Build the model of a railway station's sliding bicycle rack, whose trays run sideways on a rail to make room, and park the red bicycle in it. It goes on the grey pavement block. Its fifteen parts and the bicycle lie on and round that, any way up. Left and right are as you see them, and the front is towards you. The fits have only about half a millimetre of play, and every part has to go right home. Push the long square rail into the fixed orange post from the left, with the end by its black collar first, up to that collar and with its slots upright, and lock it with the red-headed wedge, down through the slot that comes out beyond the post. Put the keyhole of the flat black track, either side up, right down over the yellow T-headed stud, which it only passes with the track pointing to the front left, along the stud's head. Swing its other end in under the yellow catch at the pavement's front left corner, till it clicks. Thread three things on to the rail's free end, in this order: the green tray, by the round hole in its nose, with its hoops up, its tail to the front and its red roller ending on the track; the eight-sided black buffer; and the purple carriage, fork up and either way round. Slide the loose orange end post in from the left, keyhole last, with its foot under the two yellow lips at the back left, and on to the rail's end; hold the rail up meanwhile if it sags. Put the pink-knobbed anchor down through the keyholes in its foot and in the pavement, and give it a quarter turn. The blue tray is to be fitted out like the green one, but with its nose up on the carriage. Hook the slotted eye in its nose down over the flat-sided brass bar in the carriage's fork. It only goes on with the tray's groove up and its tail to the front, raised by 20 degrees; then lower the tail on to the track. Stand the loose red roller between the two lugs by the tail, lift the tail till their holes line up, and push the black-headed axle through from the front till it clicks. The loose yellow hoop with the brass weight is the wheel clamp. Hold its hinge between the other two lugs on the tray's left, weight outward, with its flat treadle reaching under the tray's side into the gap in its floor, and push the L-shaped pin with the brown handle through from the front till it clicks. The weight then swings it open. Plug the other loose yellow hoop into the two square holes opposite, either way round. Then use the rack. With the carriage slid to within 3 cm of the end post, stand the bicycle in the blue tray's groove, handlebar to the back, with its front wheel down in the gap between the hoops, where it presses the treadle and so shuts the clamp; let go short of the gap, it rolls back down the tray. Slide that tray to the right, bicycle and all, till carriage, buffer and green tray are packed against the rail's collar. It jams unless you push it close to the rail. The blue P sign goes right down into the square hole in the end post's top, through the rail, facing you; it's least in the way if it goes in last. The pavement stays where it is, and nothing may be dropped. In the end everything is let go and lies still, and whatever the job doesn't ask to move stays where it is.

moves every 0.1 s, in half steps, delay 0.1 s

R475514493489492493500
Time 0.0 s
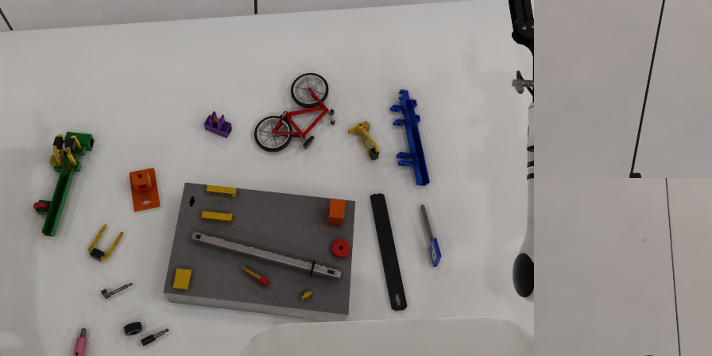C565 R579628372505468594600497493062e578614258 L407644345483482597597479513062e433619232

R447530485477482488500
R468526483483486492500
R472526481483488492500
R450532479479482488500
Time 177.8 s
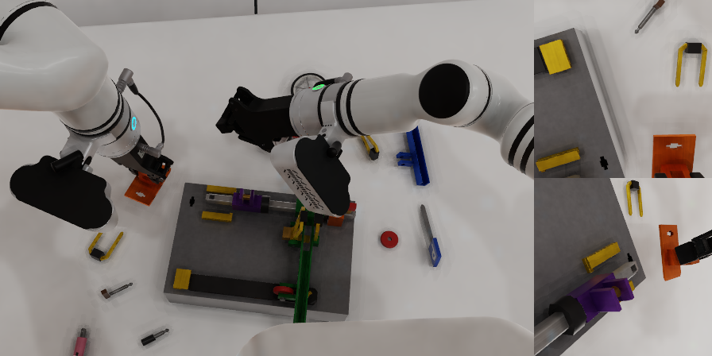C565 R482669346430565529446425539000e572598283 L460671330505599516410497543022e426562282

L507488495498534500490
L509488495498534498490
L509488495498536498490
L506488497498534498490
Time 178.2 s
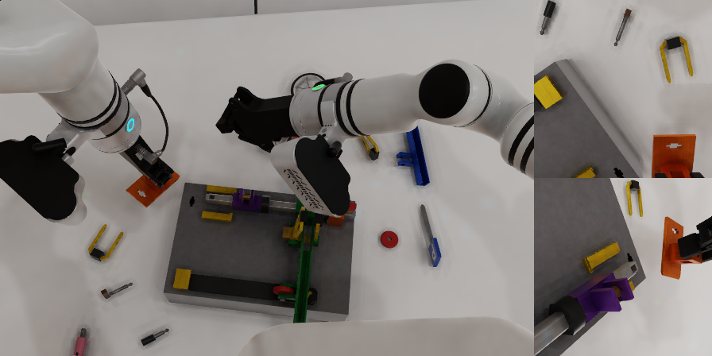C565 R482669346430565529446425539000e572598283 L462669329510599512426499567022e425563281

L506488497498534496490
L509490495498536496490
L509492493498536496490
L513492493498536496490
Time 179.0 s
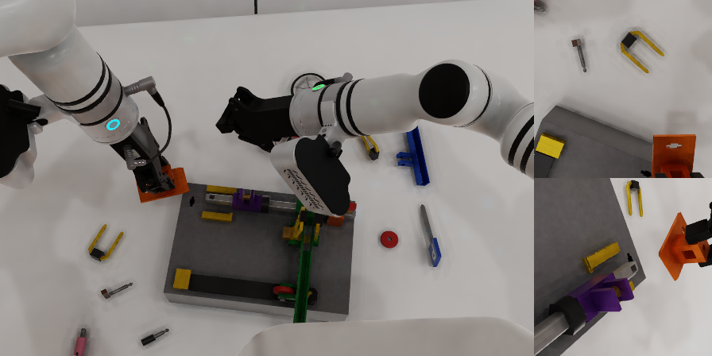C565 R482669346430565529446425539000e572598283 L466666326519598504474502597022e425566281

L513502491501536494490
L513506491501536494490
L511514493501528494490
L509520495500520496490
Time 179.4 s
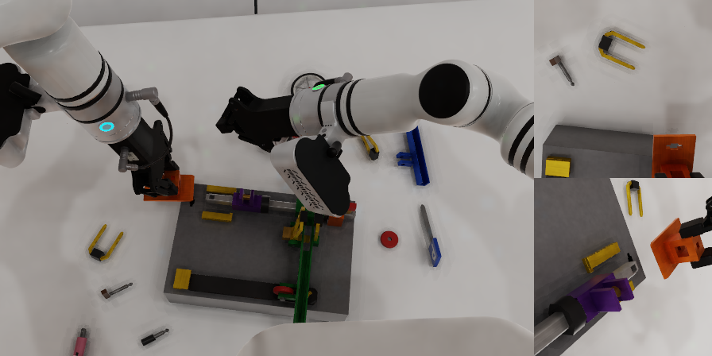C565 R482669346430565529446425539000e572598283 L468667325524597499501501600022e426568281

L509518495500516496490
L509514495500512496490
L504512496
L504514498
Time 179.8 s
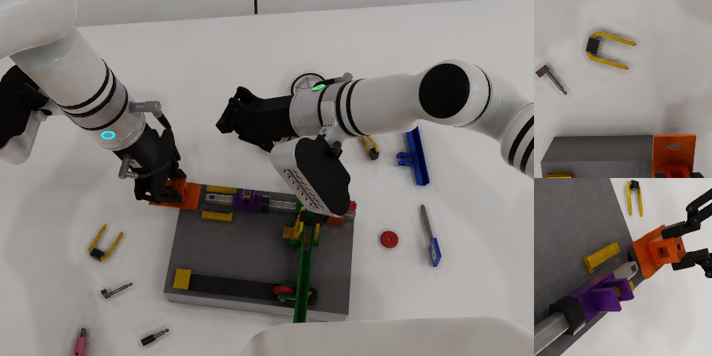C565 R482669346430565529446425539000e572598283 L469670324526597497512500599022e428572281

L504514500
L502510500
L500506502
L500504502
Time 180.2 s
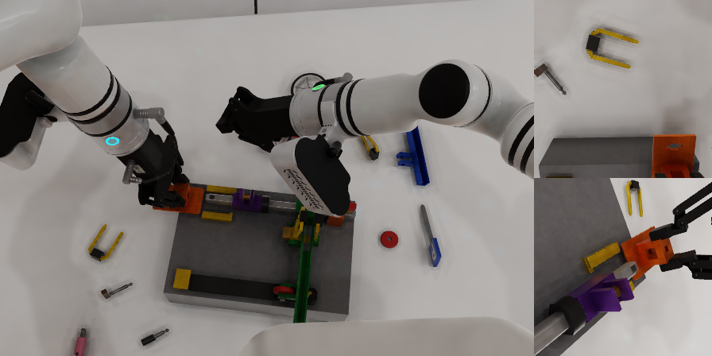C565 R482669346430565529446425539000e572598283 L470672323526596496512500599022e429573281

hold
hold
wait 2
L500500500500500500508
L500502500
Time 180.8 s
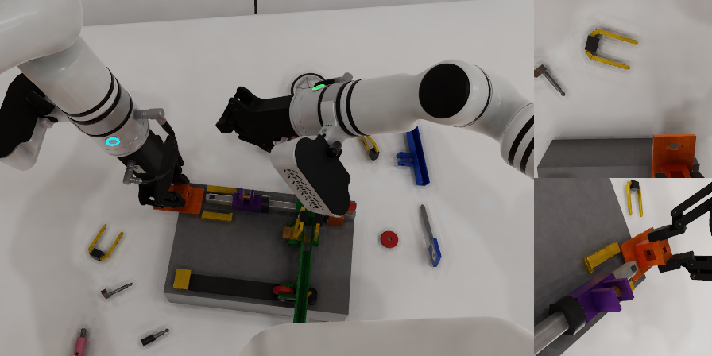C565 R482669346430565529446425539000e572598283 L470673324526597497512500599022e429574281

L500504500
hold
L502502500
L504500500
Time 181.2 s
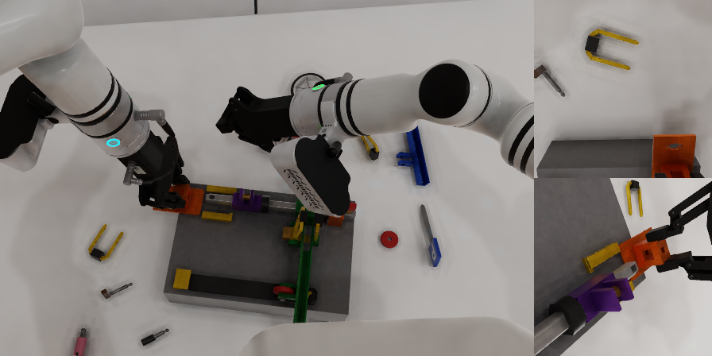C565 R482669346430565529446425539000e572598283 L470673324526597496512500599022e430574281

L504500500
L504500500
L504500500
L504500500
L506500501
L508500501
L508500501
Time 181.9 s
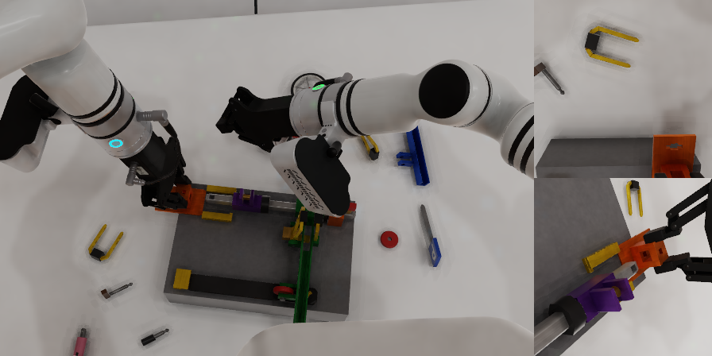C565 R482669346430565529446425539000e572598283 L471674324526596497512500599022e430574281

L506500499
L506500499
L506500499
hold
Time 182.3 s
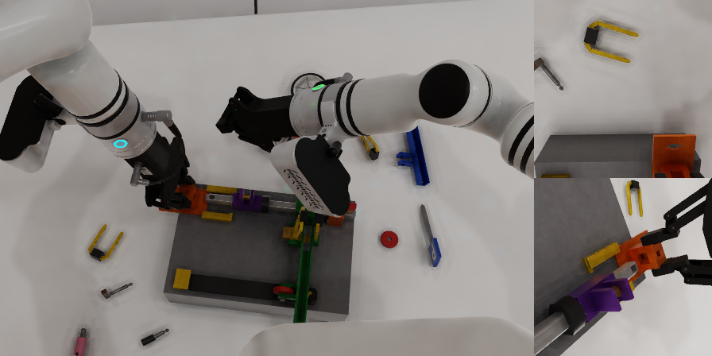C565 R482669346430565529446425539000e572598283 L472674324526596497512500599022e430574281

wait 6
L506500499
L512500499
L516500498
L514500497
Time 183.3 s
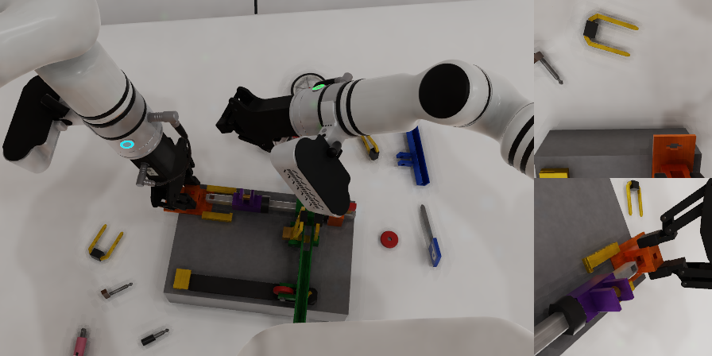C565 R482669346430565529446425539000e572598283 L474674323526596497512500599022e431574281

L512500499
L510500499
L508500499
L508500499
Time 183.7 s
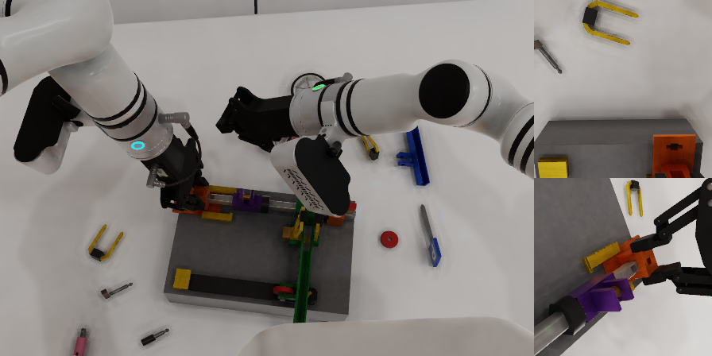C565 R482669346430565529446425539000e572598283 L476674323526596497512500599022e432574282

L506500499
hold
hold
hold
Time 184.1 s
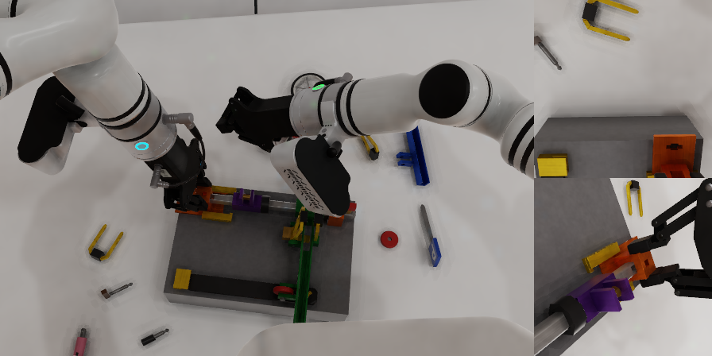C565 R482669346430565529446425539000e572598283 L477674323526597497512500599022e433574282

L504500500
L508498499
L510500499
L510500499
L510500499
L508500499
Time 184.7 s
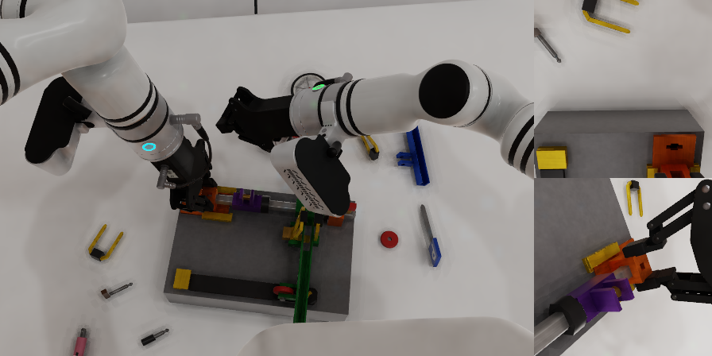C565 R482669346430565529446425539000e572598283 L479674323526597497512500599022e434574282

L506500499
L504500500
L504500500
L504500500
L504500500
L504500498
L504500498
L504500500
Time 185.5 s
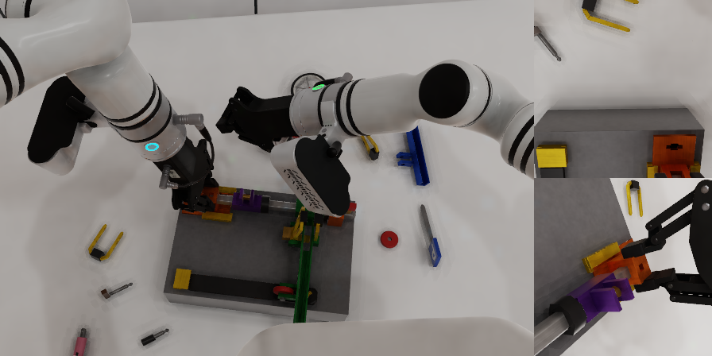C565 R482669346430565529446425539000e572598283 L479674323525597497512500599022e434574282

L504498500
L504500500
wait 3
R518486480503496508500 L504500500500500498514
R536474460507492515500 L504500500500500498508
R555476455507492515500
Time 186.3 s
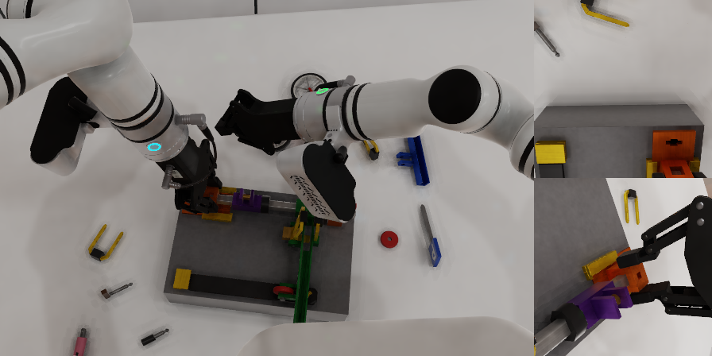C565 R483667343426561528448422535000e576599281 L480674323527596497512500599028e434574282

R537486474503496508500 L494500499
R533484473503496510520 L488478501
R538472460509492515520 L481456504
R553476453506494517516 L477446508502498502500
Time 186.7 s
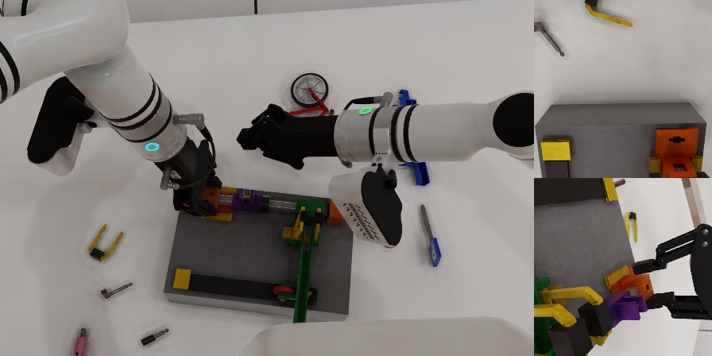C565 R490662336420553527454416528010e586603272 L479671322527596496512501599030e433573282

R533486471503498510500 L487466505
R531484471503498510500 L484484494498490504500
R538472460507492515500 L480492484495478506500
R553476451506492517500 L472494479495476506500
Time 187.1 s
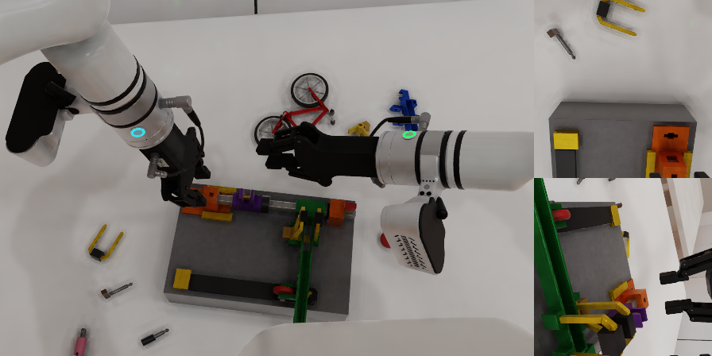C565 R499656327413543525462410521020e594607261 L476665321525597497503503600030e428568282

R533486471503498510500 L479498488498488504500
R529484471503498510500 L479502488498486504500
R536472460509494513500 L478504482497478506500
R549474451507494515500 L472504479497476506500
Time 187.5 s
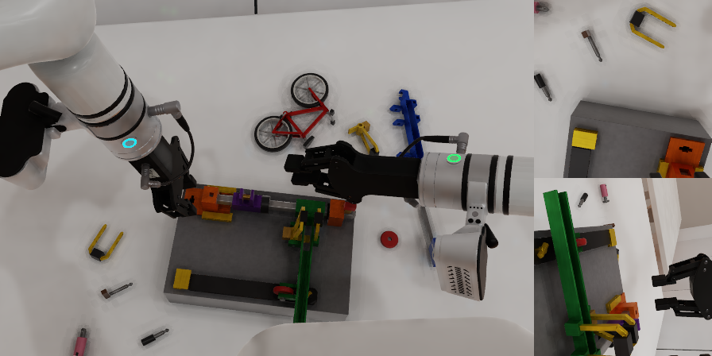C565 R506652320409533524470406515020e598608253 L473665317522597497489505599030e424566280

R531484471503496510500 L481502488498488504500
R531484471503496510500 L481502488498486504500
R540474460509494515500 L478504482497478506500
R551474451508494517500 L474506477497476506500
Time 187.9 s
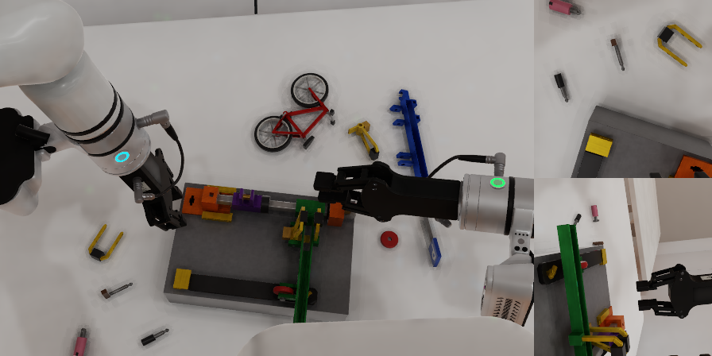C565 R513647312405523521478403508020e600609247 L469666314520598498475507597030e420565279

R531486471503498510500 L481504488498486504500
R511496491 L478504484498482504490
L469506473497468508490
L462508464495464508494
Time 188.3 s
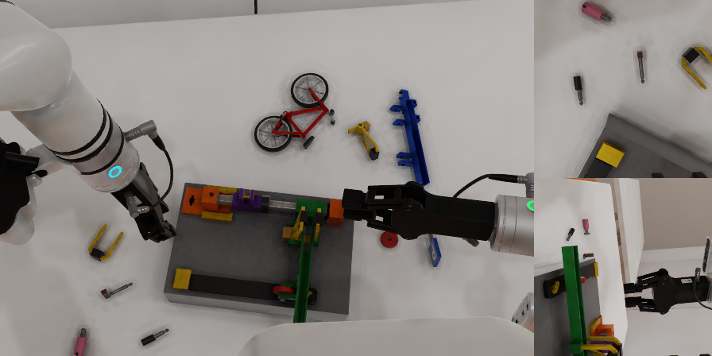C565 R517645309404518520483402507020e601609244 L465667309516599499457508590022e417563277

L463506466497464508500
L461506466497462508500
L463506466497464508500
L463508466497464508500
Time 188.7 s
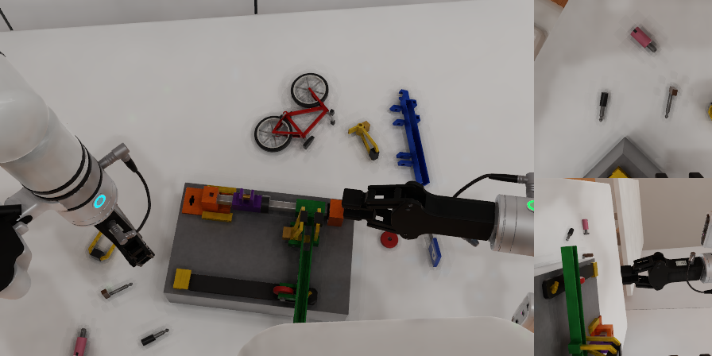C565 R517645309404518520483402507020e601609243 L459668303512599500436508576021e413560274

L465508466499464506500
L463506466499464506500
L462506464499464508500
L463506464499464508500
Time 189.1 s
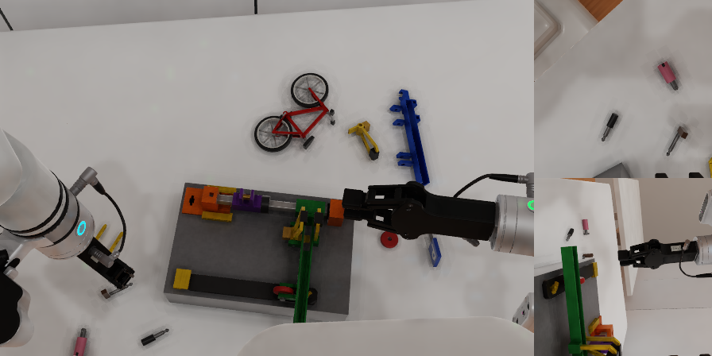C565 R517645309404518520483402507020e601609243 L451670295506600502415504552021e408558271

L465508464499464506500e478502480
L467506468499466506500e478504480
L471506471500472504500
L478504480502478504500
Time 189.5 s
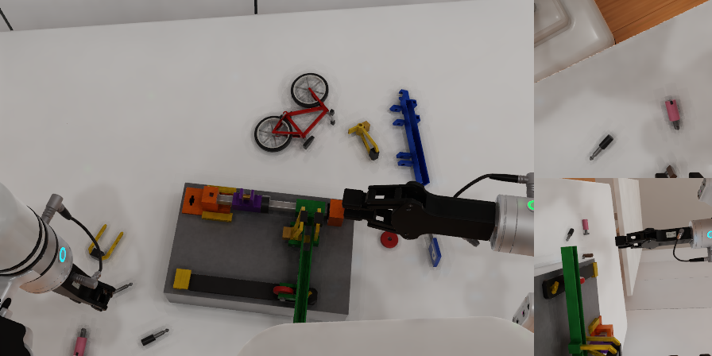C565 R517645309404518520483402507020e601609243 L446672289503600502405502531021e405558268

L485502488500488502500
L487502489500492502500
L485502488502486502500
L487502487500488502500
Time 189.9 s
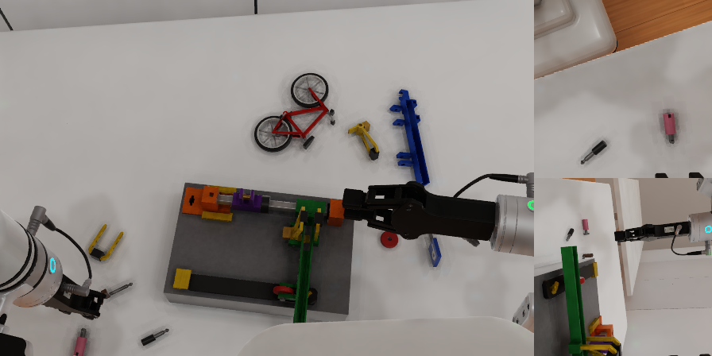C565 R517645309404518520483402507020e601609243 L443672286501600504402500519021e403558266

L485502486500488502500
L485502488500488502500
L485502486500488504500
L489502493500492502500
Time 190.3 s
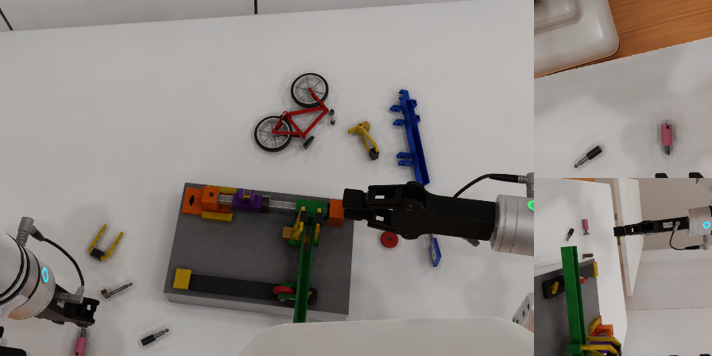C565 R517645309404518520483402507020e601609243 L441673284499600504401499510021e402558265

L494502495
L494500497
L494500499
L496500500
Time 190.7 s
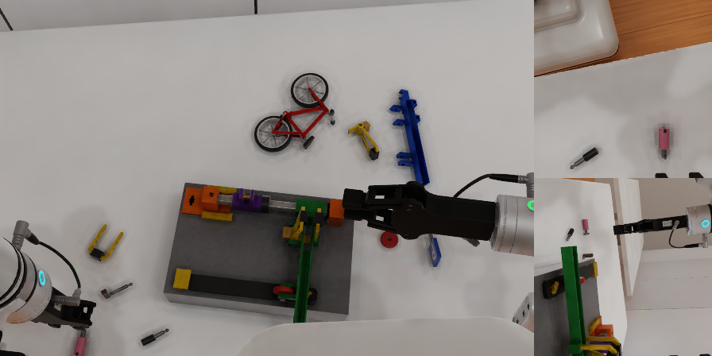C565 R517645309404518520483402507020e601609243 L441673284499600503401499510021e402559264

hold
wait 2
L497528492
L495552485
L500550482
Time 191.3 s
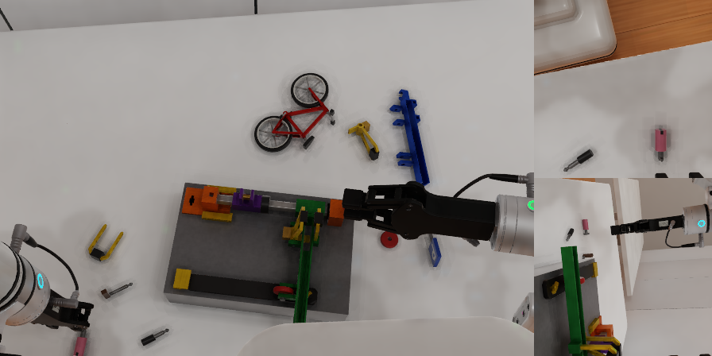C565 R517645309404518520483402507020e601609243 L439678283498600504401498510021e402561264

L505540488498500498500
L505536494
L503532494
L503522494
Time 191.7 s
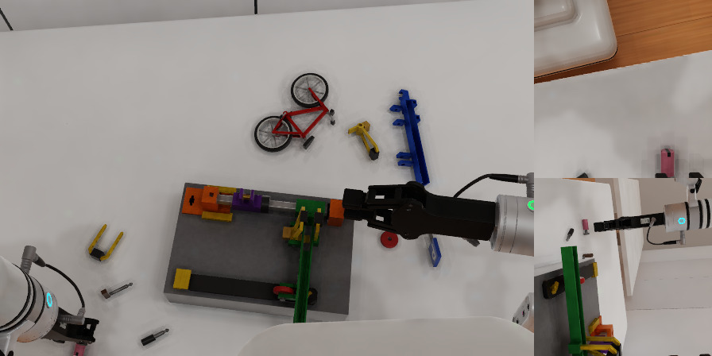C565 R517645309404518520483402507020e601609243 L439685281499600503400499509021e402567263

L504518496
L504518500
L504518500
L504516498
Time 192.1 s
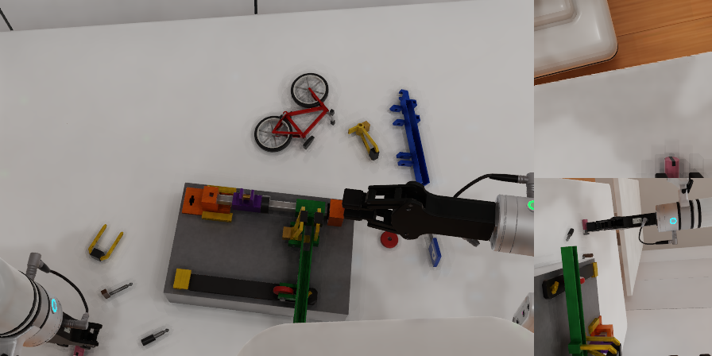C565 R517645309404518520483402507020e601609243 L439688281499600503400499509021e402570263

L504514498
L504512498498500498495
L504510500498500500495e507502507
L504506498500500500480
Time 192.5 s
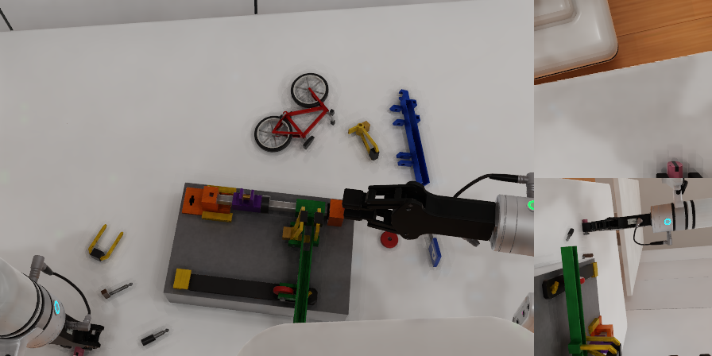C565 R517645309404518520483402507020e601609243 L439691281499600502400499509018e403572263

L506502501500502498483
L506500501500502498489
L502500500500498500489
L502500500500500500489
